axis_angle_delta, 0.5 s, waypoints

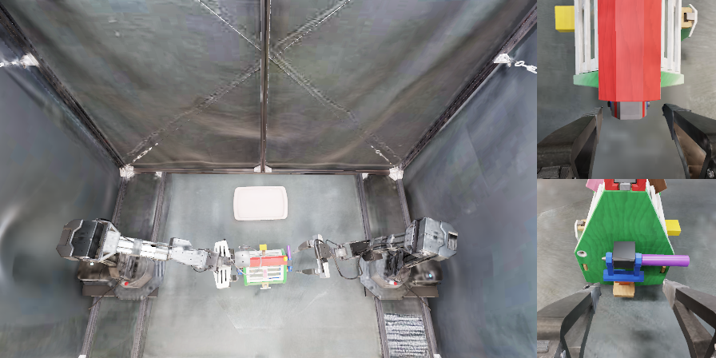R 26 -126 79, -10 90 -42, 99 12 1, 61. L -2 97 93, 4 -42 -91, -99 -11 0, 60. Camera -208 8 1243, 44 -2 -90, 0 -100 3

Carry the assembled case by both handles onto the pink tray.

right position: -1.0 1.4 -0.8; rotation: 0.01 0.03 -1.00 2.8; gripper: 6.2
left position: 0.4 -1.5 -2.6; rotation: 0.00 0.03 -1.00 2.6; gripper: 6.1
